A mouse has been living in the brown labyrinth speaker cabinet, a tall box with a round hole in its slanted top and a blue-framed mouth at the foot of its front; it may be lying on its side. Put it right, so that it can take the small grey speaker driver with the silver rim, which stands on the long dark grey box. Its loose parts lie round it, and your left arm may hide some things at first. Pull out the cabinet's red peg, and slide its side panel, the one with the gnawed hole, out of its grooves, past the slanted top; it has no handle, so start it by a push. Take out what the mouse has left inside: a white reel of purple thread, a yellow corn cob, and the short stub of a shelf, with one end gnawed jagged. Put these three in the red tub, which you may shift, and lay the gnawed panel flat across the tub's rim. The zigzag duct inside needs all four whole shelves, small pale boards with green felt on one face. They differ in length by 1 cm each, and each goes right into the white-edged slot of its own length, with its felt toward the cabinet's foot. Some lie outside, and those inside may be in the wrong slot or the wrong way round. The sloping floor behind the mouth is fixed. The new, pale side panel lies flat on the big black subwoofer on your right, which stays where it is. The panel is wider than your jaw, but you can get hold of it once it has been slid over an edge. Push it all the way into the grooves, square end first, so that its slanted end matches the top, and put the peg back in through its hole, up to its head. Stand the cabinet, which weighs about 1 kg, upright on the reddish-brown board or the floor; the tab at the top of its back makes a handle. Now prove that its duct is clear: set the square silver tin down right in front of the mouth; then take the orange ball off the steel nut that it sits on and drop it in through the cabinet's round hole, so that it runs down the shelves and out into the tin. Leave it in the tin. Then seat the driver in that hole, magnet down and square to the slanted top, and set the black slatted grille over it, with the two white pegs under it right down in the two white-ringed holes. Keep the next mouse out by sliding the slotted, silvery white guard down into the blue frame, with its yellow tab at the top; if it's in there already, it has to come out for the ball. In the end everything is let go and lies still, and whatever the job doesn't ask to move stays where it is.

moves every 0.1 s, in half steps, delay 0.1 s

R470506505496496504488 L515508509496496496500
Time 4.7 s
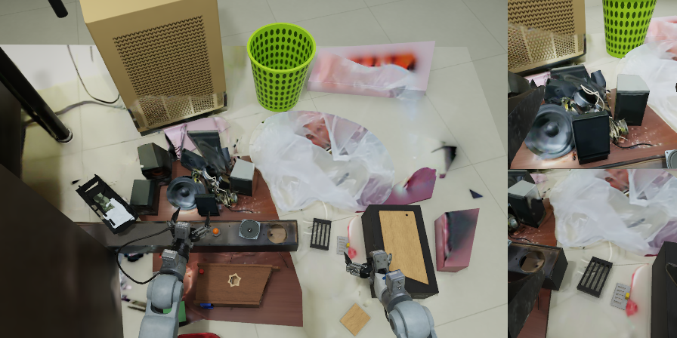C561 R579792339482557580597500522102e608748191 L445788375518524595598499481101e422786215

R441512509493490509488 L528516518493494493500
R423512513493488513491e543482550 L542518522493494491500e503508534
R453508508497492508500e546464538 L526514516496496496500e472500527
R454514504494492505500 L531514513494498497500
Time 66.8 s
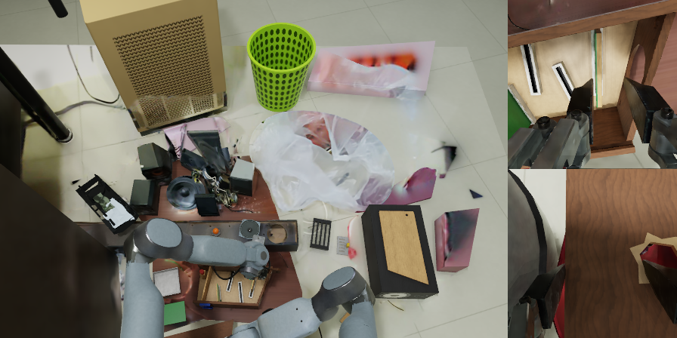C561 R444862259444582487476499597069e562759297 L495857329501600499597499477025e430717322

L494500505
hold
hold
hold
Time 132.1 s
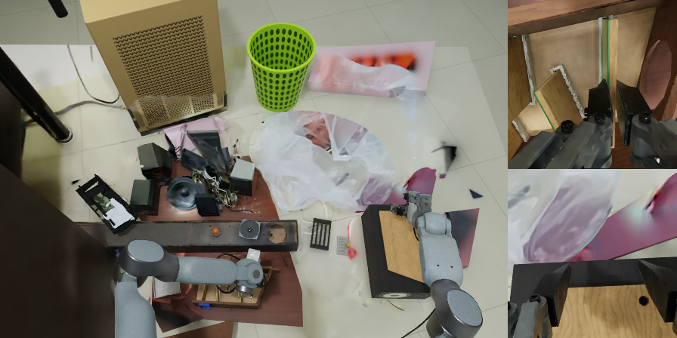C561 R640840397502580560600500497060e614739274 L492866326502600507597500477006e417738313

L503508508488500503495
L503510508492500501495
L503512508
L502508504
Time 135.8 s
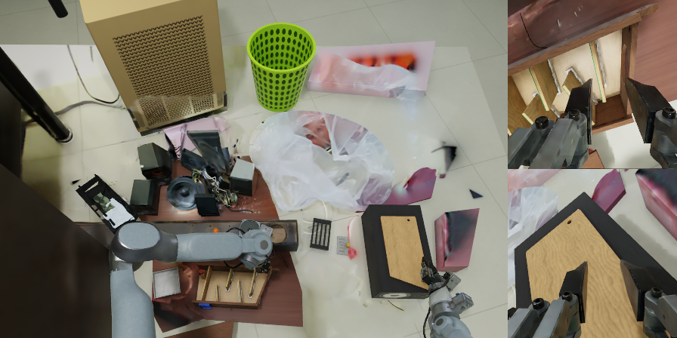C561 R654836336517546587578548459030e631723228 L497839333500600500591500459027e418721319

R508504433522524516500e493522466
R508504431524526516500e488534459
R505508425524526516500
R506506427525526514500
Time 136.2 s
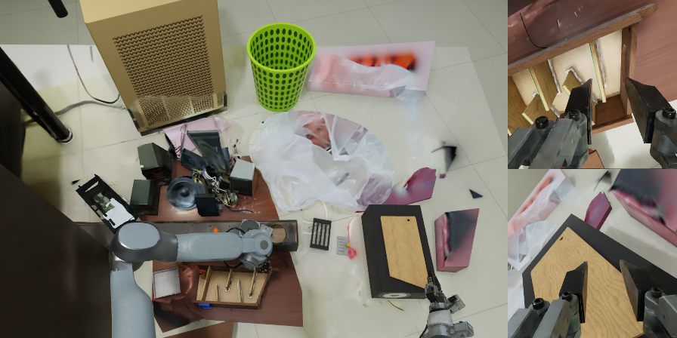C561 R655836323528534590563564456030e629728221 L497839333500600500591500459027e418721319

R502508428525526514500
R501510426525526514500
R502508428525526514500e453560418
R504510427523526514500e441564407
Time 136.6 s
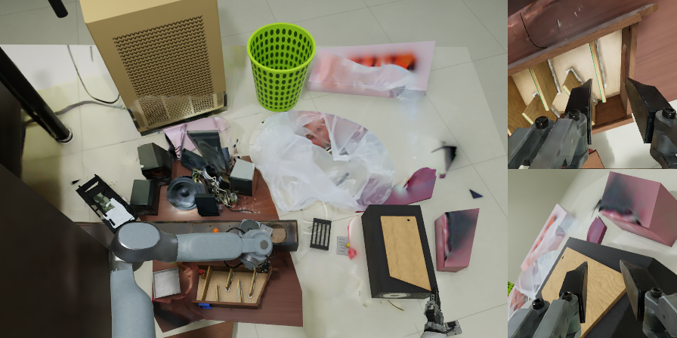C561 R654839310541521589548577459030e622738211 L497839333500600500591500459027e418721319

R511506421525530514500
R511502425527530514500
R498508438525528514500
R493512446525526514500e414566439
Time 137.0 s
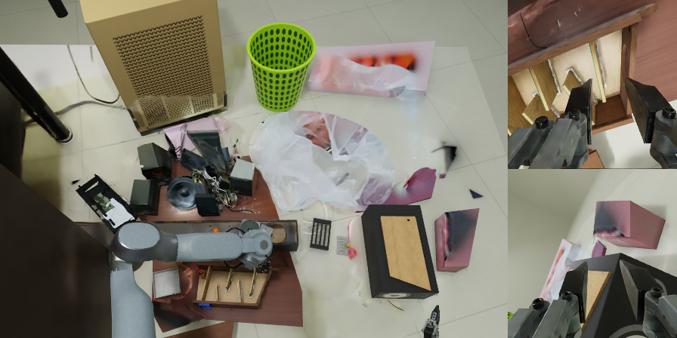C561 R654840295556511582532589466030e609750197 L497839333500600500591500459027e418721319

R487512469525528514500e403574448
R494512474525532514500
R486508499527530514500
R479510512527528514500e404572505
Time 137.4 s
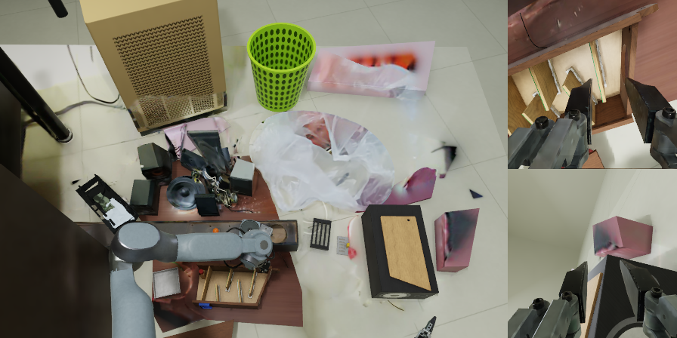C561 R650844290570504571517596478030e592763190 L497839333500600500591500459027e418721319

R476512518523526514500e400570509
R485510513521526512500
R489504515517520509500
R495502512510510503500
